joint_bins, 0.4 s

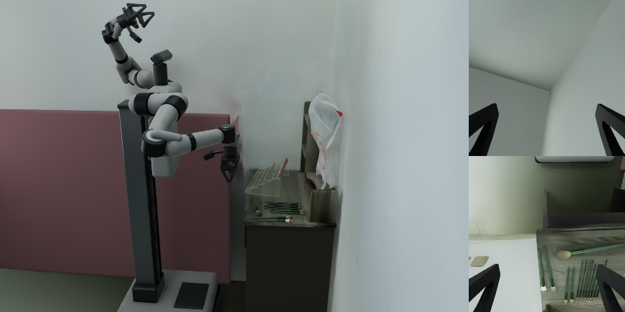R joints -5 73 -7 -142 -24 -50 -92, 305 -180 198, 1 1 -100, 2 100 1, 89. L joints -149 121 -9 -142 23 -18 -76, -72 71 846, 93 4 37, 10 93 -34, 89. Camera 463 -1760 865, -8 94 -34, 100 9 0

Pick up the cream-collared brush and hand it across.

128 128 128 128 128 128 128 253 131 127 136 129 132 129 127 252
